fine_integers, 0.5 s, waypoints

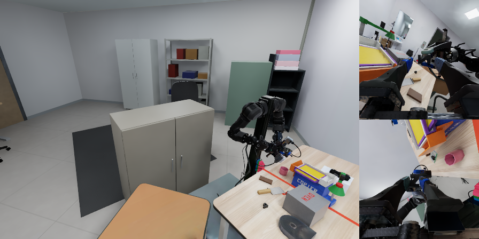R 195 -3 212, 39 85 -36, -43 -18 -89, 21. L 187 16 211, 57 -74 36, -79 -39 47, 51. Camera 590 -1112 843, -76 52 -39, 56 83 0
19522,-260,21245,-18023,7109,-731,2109,18666,1571,21058,13217,-2585,14697,5125

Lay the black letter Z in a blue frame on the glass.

19525,-270,21244,-18032,7105,-737,1428,18714,1318,21145,13141,-2603,14731,4590
